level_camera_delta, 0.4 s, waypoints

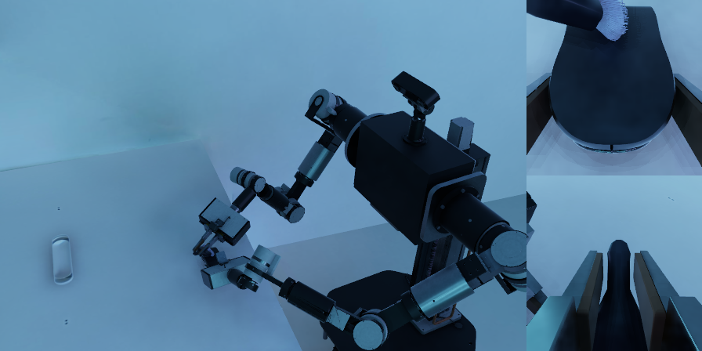R -197 1168 1301, -62 36 -70, -79 -23 57, 16. L -148 1232 1305, -37 49 79, 90 -1 43, 56. Base. Camera 1255, 0 56 83, 100 0 0

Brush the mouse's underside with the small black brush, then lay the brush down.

R490500492500500500484 L500500500500501500494
